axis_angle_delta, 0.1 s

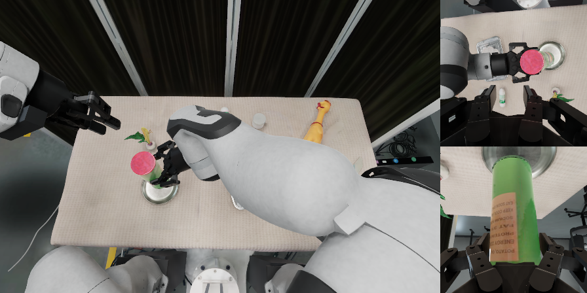R 323 214 174, -18 81 -55, -98 -22 0, 66. L 343 255 439, 3 -46 -89, -9 88 -46, 38. Camera 117 -1 893, 39 1 -92, 5 -100 1

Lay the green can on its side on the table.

right position: 0.0 -0.3 -0.1; rotation: -0.99 -0.13 0.07 0.8; gripper: 2.6
left position: 0.0 0.0 0.0
